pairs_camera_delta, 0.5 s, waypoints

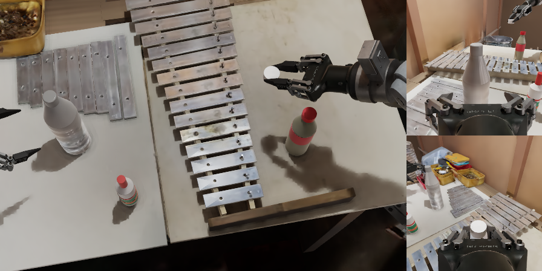R 137 -123 1009, -76 -14 63, 44 -83 34, 31. L -363 -14 1064, 79 -30 53, 52 79 -32, 101. Camera 1153, 0 -37 -93

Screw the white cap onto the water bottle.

R: position x=-203 y=+25 z=-25 rotation rx=+0.4 ry=-2.7 rz=-4.7 grip=-31 | L: position x=+0 y=+0 z=+0 rotation rx=-0.1 ry=+0.0 rz=+0.1 grip=+1
